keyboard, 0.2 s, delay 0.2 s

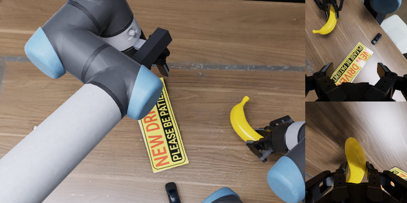R 268 933 285, -34 90 28, -65 0 -76, 33. L 0 750 344, 35 90 -26, -60 0 -80, 85. Camera 1025, 0 92 38, 100 0 0

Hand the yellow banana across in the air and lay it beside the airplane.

R> a34 r22 w7 q8 x33
